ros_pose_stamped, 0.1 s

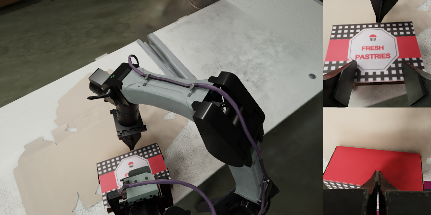R 308 -24 75, -10 20 -98, -27 -95 -16, 0. L 187 8 129, 86 -24 -44, -28 -96 -2, 78. Camera 99 -1 685, 39 -25 -89, -54 -84 0
right_pose: {position: {x: 0.3081, y: -0.0244, z: 0.0754}, orientation: {x: -0.985, y: 0.132, z: 0.063, w: 0.092}}
right_gripper: {position: 0.0000}
left_pose: {position: {x: 0.1867, y: 0.0081, z: 0.1294}, orientation: {x: 0.840, y: -0.123, z: 0.525, w: 0.066}}
left_gripper: {position: 0.0777}

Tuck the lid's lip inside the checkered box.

right_pose: {position: {x: 0.3080, y: -0.0244, z: 0.0754}, orientation: {x: -0.985, y: 0.132, z: 0.063, w: 0.092}}
left_pose: {position: {x: 0.1894, y: 0.0128, z: 0.1157}, orientation: {x: 0.834, y: -0.098, z: 0.540, w: 0.058}}
left_gripper: {position: 0.0778}
